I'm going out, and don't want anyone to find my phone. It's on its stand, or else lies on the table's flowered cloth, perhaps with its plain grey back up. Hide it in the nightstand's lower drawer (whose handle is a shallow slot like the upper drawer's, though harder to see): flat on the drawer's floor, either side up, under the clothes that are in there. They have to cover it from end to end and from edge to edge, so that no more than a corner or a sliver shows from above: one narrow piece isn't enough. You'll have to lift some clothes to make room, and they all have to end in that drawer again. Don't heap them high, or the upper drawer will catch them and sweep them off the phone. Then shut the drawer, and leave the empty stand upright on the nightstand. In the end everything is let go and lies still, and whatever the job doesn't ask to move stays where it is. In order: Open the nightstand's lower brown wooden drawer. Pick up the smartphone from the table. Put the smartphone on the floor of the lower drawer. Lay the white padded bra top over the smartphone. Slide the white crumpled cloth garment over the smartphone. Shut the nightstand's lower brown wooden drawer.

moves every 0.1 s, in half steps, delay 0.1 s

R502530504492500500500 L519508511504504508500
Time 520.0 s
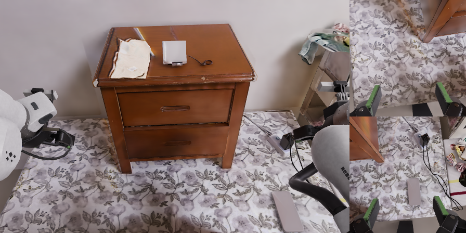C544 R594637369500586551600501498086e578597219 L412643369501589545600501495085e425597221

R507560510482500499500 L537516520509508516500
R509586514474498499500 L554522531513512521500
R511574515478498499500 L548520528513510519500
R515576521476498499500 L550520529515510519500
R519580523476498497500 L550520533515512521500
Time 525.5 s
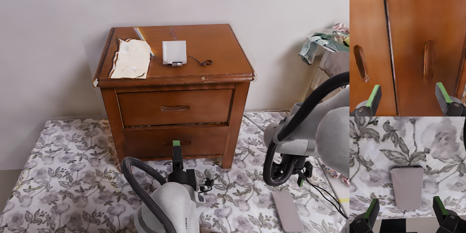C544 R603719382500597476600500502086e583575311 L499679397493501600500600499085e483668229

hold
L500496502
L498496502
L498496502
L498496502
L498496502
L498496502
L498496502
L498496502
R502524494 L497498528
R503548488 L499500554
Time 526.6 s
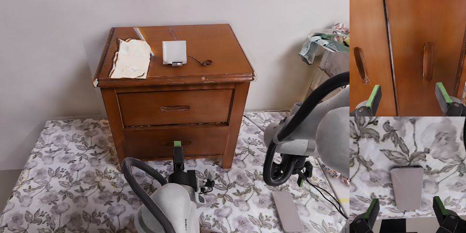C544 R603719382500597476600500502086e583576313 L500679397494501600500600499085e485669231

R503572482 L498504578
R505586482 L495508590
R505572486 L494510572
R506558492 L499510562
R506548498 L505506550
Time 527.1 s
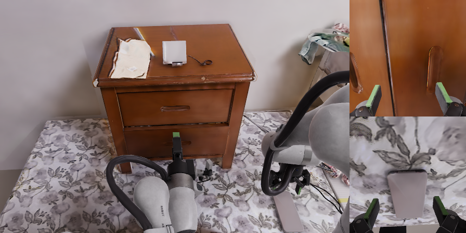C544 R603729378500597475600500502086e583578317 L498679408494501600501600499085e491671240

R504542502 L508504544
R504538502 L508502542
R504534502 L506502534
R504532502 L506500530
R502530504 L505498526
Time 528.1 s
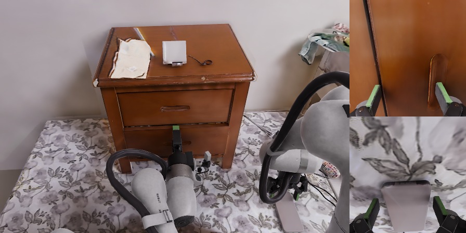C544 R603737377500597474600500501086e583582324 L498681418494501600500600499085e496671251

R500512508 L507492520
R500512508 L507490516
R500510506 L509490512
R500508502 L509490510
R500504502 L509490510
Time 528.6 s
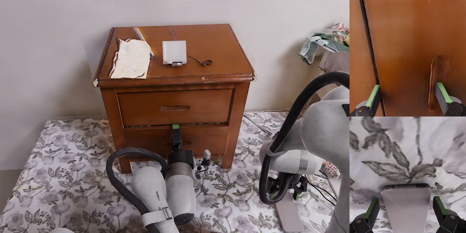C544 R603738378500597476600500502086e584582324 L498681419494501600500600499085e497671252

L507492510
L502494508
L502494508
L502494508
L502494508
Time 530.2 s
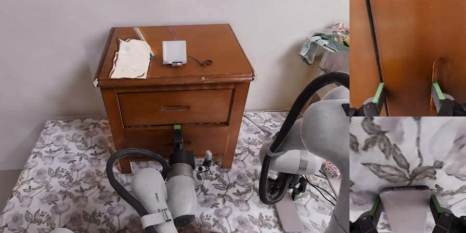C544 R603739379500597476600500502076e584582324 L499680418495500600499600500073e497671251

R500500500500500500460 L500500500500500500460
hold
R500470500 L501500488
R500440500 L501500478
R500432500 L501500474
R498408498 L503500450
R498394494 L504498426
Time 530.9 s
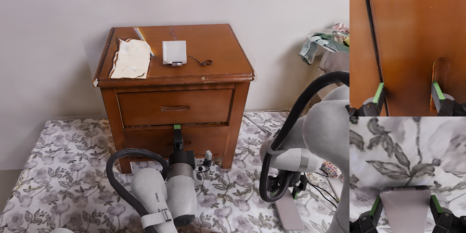C544 R603735379499597476600501502076e584581322 L499680418495500600499600500073e496671251

R499402490 L506498418
R495396486500506496490 L505498402
R493394482498512496490 L506498392
R489394481498518494490 L506498392
R485390479498520494490 L506498390
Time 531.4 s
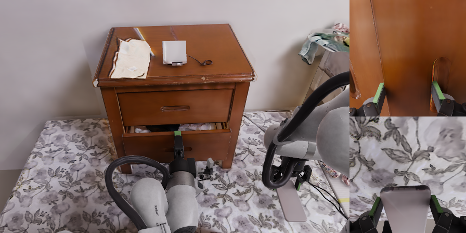C544 R601719380497597477600503499076e583575310 L500680409494500600499600500073e491672241

R481388479500522494490 L506498392
R479386479500522494490 L506498392
R485414481500518494490 L505498412
R485414481498518494490 L505498412
R481410481498520494490 L505498410
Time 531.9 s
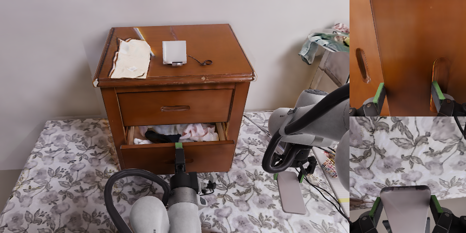C544 R598702378494597477599503487076e583571297 L501679395494500600499600500073e480673227

R477400483498522494490 L505496404
R481418487498518496490 L504498416
R479412487500520496490 L505496412
R477410485498522496490 L505496408
R473400485498524496490 L505496400
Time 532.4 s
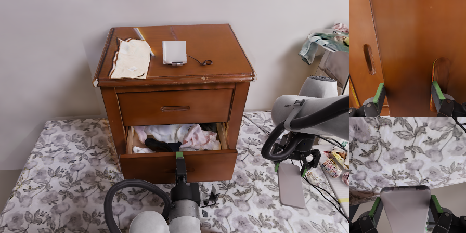C544 R595689377493597477597502477076e582569287 L501679385493499600499600501073e468673218

R477418489500518498490 L504496416
R469418488500520498490 L503496414
R461416484498524498490 L503496414
R457414484498526498490 L504496416
R445414483498526498490 L504496416e403452453
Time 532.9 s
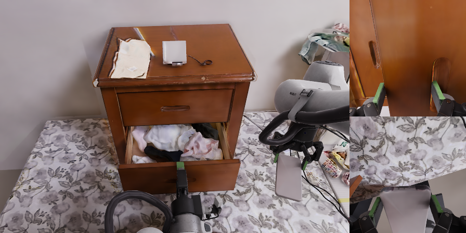C544 R590676375490597478594502466076e581569279 L502679374493499600499600501073e456672210

R437416479498526496490 L504496416e405446455
R439426479498524496490 L504496424
R429436478498524496490 L502496432
R423446476498526498490 L503496438
R423452474498524498490 L501496444e443442475
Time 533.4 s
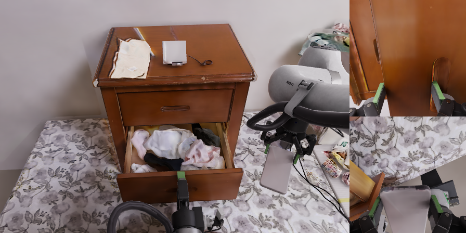C544 R577663373487597480588502453076e580570271 L502679365493499600499600501073e445669206

R418460472498524496490 L501496446e447438477
R414466471498524496490 L501496446
R414470471498522496490 L501496448
R434478471500518498490 L501496452
R444482473500516498490 L502496458e459444484
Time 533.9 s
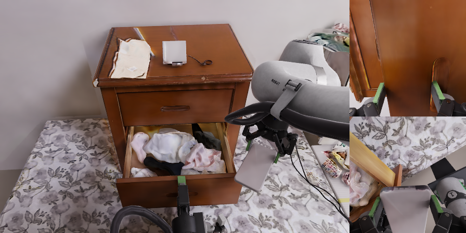C544 R562659371486597481583501445076e579570267 L503679362493499600499600501073e442666204

R455484474500516498490 L500496462e467440486
R459484476498516498490 L500496466
R463486478498514498490 L500496468
R469488480500514498490 L500496470
R475488481500512498490 L501496472
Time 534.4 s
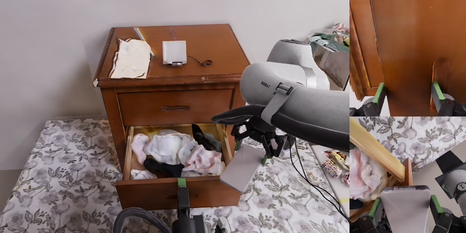C544 R553657368484597481580501440076e578571264 L503679360493499600499600501073e440662203

R479488483500512496490 L499496478e482456493
R479488485500510496490 L499496484e492458494
R479490485500510498490 L499496488
R479490485500510498490 L498496492
R485490487500510498490 L498496494
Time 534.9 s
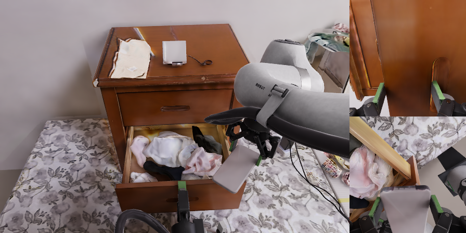C544 R549656367484597481578501438076e578571263 L503679357495500600499600500073e438657202

R491492488500508498490 L498496498
R495492488500508498490 L498496500e504490500
R497492490500508498490 L496496502e506492500
R497492490500506498490 L496496502
R497492490500506498490 L496496504
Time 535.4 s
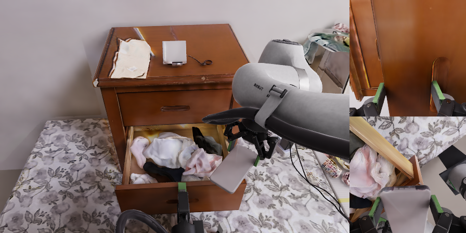C544 R548656367484597482577501436076e578571263 L503679356496501600499600499073e438654202

R499492490 L496496504
R499494490 L496496504
R502496492 L496496504
R502500496 L496496504
L496496504
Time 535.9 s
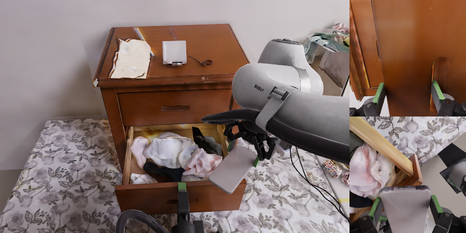C544 R547655366484597482576500435076e578571261 L503679356496501600499600499073e438654202

L496496504
L496496504
L496496504
L496496504
L496496504
L496496504
L496496504
L496496504
L496496504
L496496504502498500514
L496496504502498500513
L496496504502498500513
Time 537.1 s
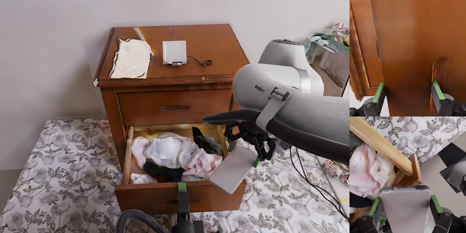C544 R548655365484597482576500435076e578571261 L503678356495500600501600500079e438654202

L500504502500498502507
R502498504 L502510498
R502498504 L502510498
R502498504 L502510498
R502498502 L502510498
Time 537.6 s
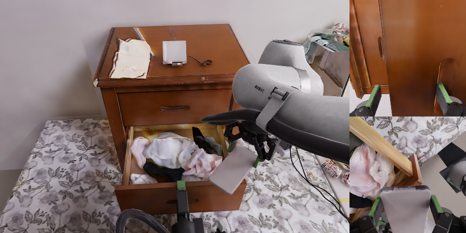C544 R548655365484597482576500435076e578571262 L503677357494500600502600500086e438654202

L502510498
L502510498
L502510498
L500510498
L500510498
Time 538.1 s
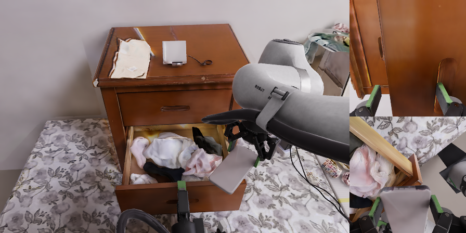C544 R548655366484597482576500435076e578571262 L503677357494499600500600501086e438655202

L500510498
L500510498
L503504472
L505496446
L509480437485500489500
L511464437473500477500
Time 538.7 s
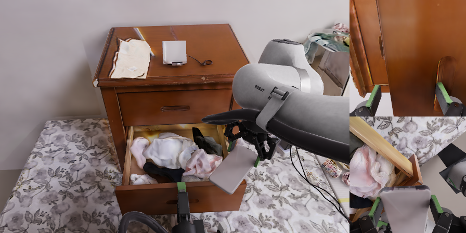C544 R548655366484597482576500435076e578571262 L502677355493498600499600502086e437655202

L500500500500500500500
L500500500
L498512508
L500514508
L500514506
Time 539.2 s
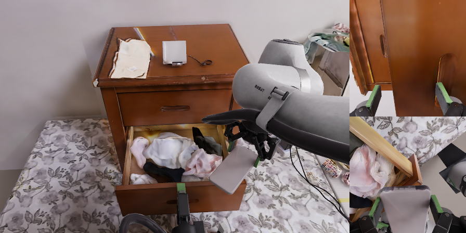C544 R548655366484597482576500435076e578571262 L502676355491497600498600502086e436654201

L502514504
L502514504
L502514504
L502514504
L504514498494502492500
L506514492489500491500
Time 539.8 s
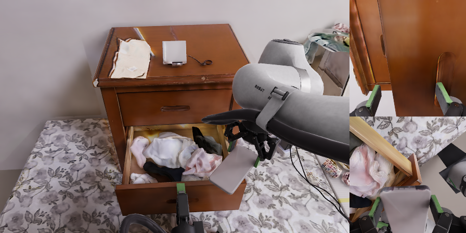C544 R548655366484597482576500435076e578571262 L502677355491497600498600503086e436655201

L507516486487500489500
L507516480483500487500
L509516476479500485500e494424500
L508516470477498483500e490414501
L508510462471498480500
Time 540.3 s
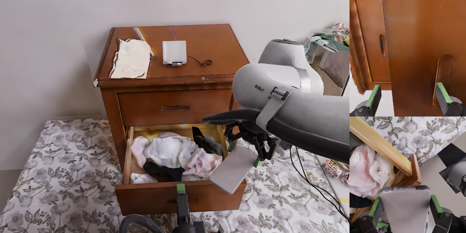C544 R548655366484597482576500435076e578571262 L503677354492501600504600500086e435651201

L506504454465496476500
L503490452460494470500
L500480454454494468500
L498470460450494469500
L494466468446494467500
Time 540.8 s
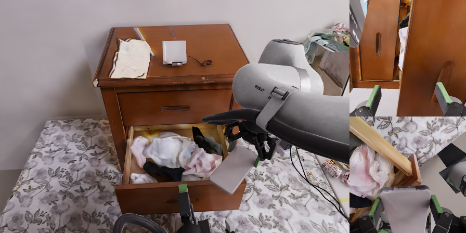C544 R548655366484597482576500435076e578571262 L506671349492515599521597487086e432639202

L493464472444494467500
L495466472442494467500
L499466472442496467500
L506468470442496465500
L518470469444498465500
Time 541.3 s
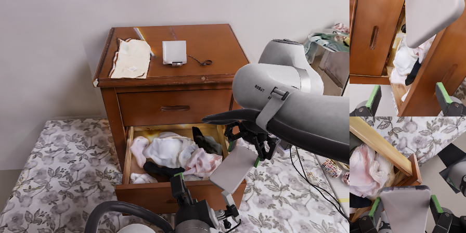C544 R548655366484597482576500435076e578571262 L506657346495541591543583465086e424621206

L528470470444498465500
L539474472444498465500
L547476473444498467500
L555482475444500467500
L563486477444500465500
